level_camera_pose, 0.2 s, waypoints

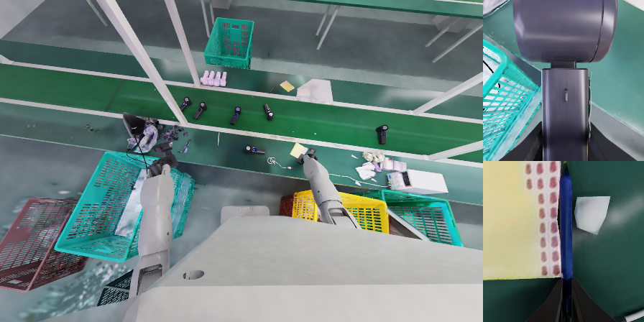R 482 980 344, 21 93 31, 82 0 -57, 8. L -411 760 275, -23 81 54, 91 -1 41, 31. Base. Camera 998, 1 94 33, 100 -1 0
R621745336521593531582500443008 L397690319477581554591499541031 B500500500

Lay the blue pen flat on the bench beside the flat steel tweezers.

R621741336522593530582499443000 L397690319477581554591499541000
